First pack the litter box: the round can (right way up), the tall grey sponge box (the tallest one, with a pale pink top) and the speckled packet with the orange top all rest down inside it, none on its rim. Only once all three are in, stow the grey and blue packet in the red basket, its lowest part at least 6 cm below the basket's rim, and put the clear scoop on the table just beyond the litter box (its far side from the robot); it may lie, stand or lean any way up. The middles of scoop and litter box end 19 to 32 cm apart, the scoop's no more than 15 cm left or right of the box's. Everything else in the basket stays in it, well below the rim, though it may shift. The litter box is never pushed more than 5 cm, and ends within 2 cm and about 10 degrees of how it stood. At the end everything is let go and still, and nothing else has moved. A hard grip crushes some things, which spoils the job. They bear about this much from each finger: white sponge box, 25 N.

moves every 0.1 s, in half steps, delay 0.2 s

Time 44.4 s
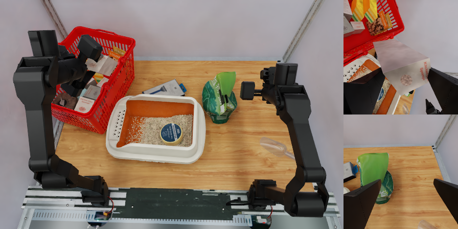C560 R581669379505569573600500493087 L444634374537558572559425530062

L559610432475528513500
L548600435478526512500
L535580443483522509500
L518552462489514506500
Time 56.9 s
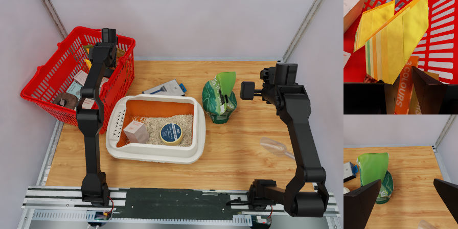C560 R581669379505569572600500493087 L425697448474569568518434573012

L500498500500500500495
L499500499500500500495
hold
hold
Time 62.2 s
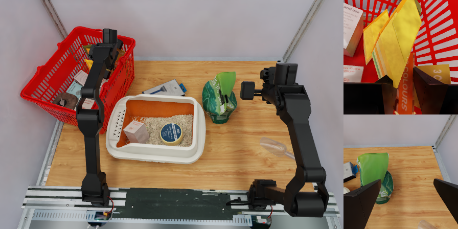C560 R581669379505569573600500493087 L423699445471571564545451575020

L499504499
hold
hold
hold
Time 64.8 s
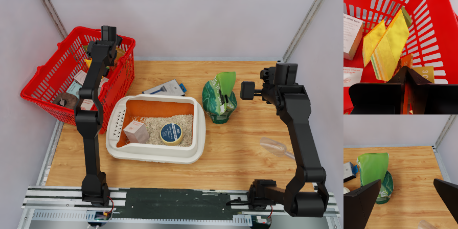C560 R581669379505569573600500493087 L424691444469567568546448572000

L524314438524526519500
L525292415528528523500
L523296397530528524500
L515320390528524523500
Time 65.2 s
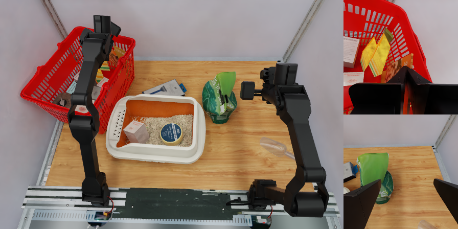C560 R581669379505569573600500493087 L427662435474555579560445558000

L508362405524520519500
L504418436515512513500
L501472474505504507500
L501496496
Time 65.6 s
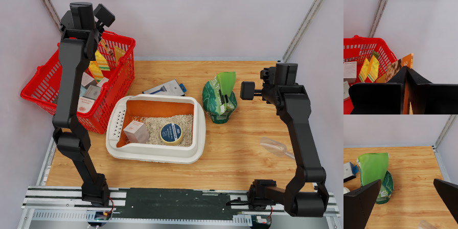C560 R581669379505569573600500493087 L430628417481536591575446537000

hold
hold
hold
L507506493498502496500
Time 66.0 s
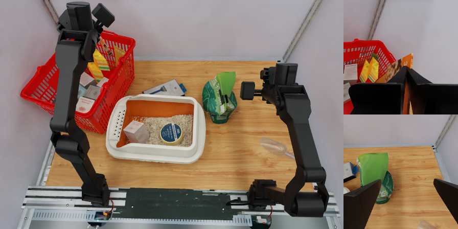C560 R581669379505569573600500493087 L430627415482535592577447536000

L531522471492504488500
L559546443482510478500
L579566412476512470500
L582584391468512466500
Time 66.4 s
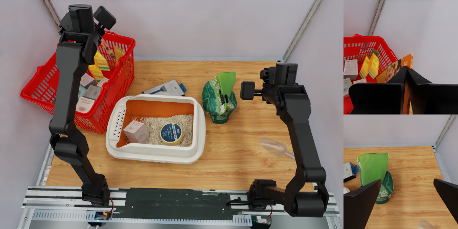C560 R581669379505569573600500493087 L434629411485539591575444536000

L577590376466510466500
L561594372464506471500
L545586379466504478500
L528570404472502483500
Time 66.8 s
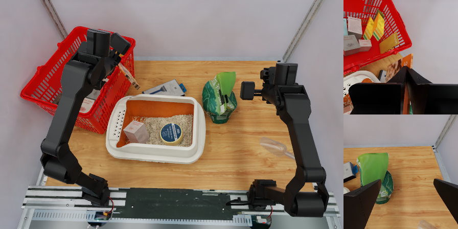C560 R581669379505569573600500493087 L451645388502559581564437544000

L514544440482500490500
L506518476493500496500
L501504493
L499500499
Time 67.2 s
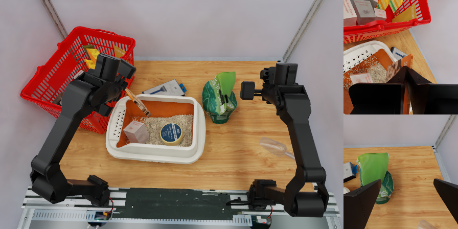C560 R581669379505569573600500493087 L456656371510570570557438554000

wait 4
L512522511496502504500
L537576533482504516500
L562644548468508533500
L572680543464510543500
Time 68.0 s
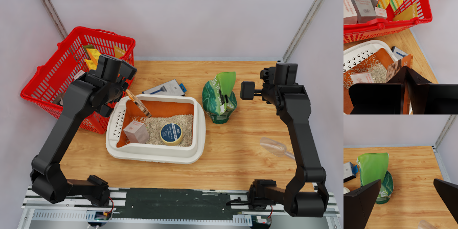C560 R581669379505569573600500493087 L458659372509572569559441555000

L562674526468510541500
L539618511480508528500
L514552502491504513500
L503510500
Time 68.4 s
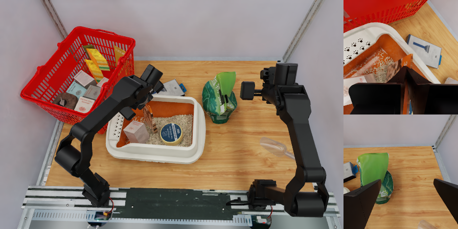C560 R581669379505569573600500493087 L470692378492586551575472560000

hold
hold
hold
hold
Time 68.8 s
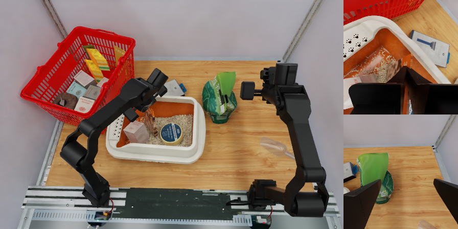C560 R581669379505569573600500493087 L471696378489587549577476560000

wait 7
L500508500
L497516500
L500520500
L501520501
L500512500500500500540
L501506499500500500540
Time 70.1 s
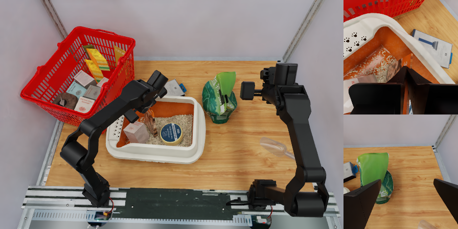C560 R581669379505569573600500493087 L470698378489586549576476560000

L501502499500500500537
L500498500501500499515
hold
hold
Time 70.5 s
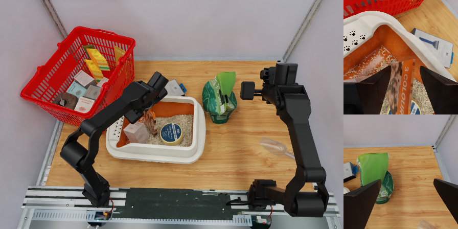C560 R581669379505569573600500493087 L471700378489587549577476560048

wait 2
L500490497
L503482494
L503474494
L501476496
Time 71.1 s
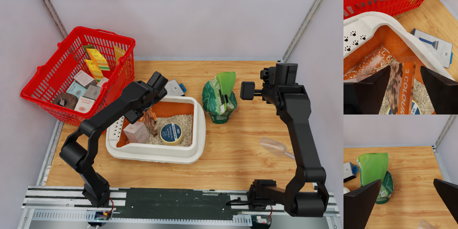C560 R581669379505569573600500493087 L471699378490586549576475560049

L501476496
L501478493
L500476494
L500476494
